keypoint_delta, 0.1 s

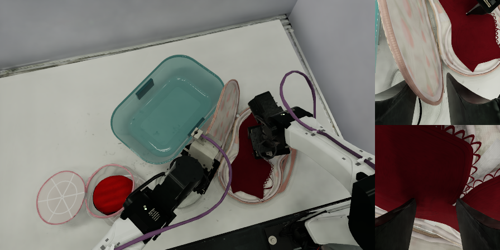R 215 764 198, 16 98 10, 16 7 -98, 51. L 49 655 113, 55 59 59, 79 -14 -59, 39. Camera 792, 0 94 33, 100 0 0

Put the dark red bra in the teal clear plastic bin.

R502493506508503455496496535 L500500501497500502504498497
